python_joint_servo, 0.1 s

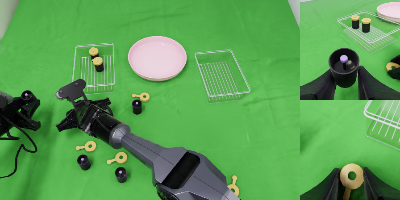R joints 55 160 -138 -26 31 33, 430 218 12, 55 44 -71, 62 -78 0, 31. L joints 27 115 -33 49 -61 -7, 408 336 90, 89 -30 -35, -35 -93 -9, 27. Camera 9 -25 688, 57 4 -82, 6 -100 0
right.servo_j([0.963, 2.801, -2.414, -0.453, 0.543, 0.578])
right.gripper.move(0.031)
left.servo_j([0.467, 2.005, -0.581, 0.861, -1.057, -0.123])
left.gripper.move(0.027)

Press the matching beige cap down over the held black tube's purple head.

right.servo_j([0.967, 2.681, -2.300, -0.440, 0.570, 0.565])
right.gripper.move(0.018)
left.servo_j([0.427, 2.009, -0.581, 0.864, -1.060, -0.120])
left.gripper.move(0.013)
